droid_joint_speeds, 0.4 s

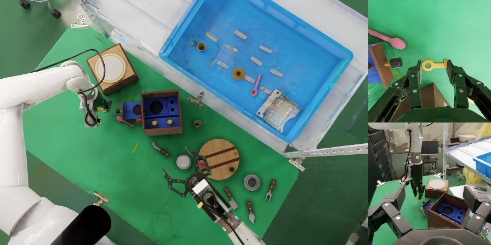R joints 59 -34 -16 73 -42 -83 11, 371 -66 377, 21 97 -11, 98 -22 -1, 93. L joints -106 46 86 -74 95 86 29, 362 316 52, -5 -2 -100, -55 83 1, 42. Camera 329 -141 1539, 13 10 -99, 60 -80 0

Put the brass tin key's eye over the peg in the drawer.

[0.00, 0.00, 0.00, 0.00, 0.00, 0.00, 0.00, 0.00, -0.25, 0.08, 0.28, 0.14, -0.36, 0.11, 0.65, 0.69]
